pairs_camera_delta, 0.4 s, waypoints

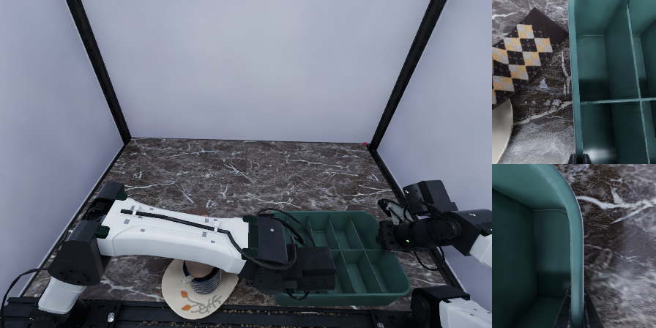R 359 203 627, -14 40 91, 99 12 9, 5. L 57 231 546, 11 30 95, 99 -8 -9, 6. Camera 642, 1 -76 -65

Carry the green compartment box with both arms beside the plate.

R: position x=-1 y=+4 z=+16 rotation rx=+2.3 ry=-0.4 rz=-0.1 grip=-5 | L: position x=+1 y=+12 z=+17 rotation rx=+1.1 ry=+0.2 rz=-1.8 grip=-6
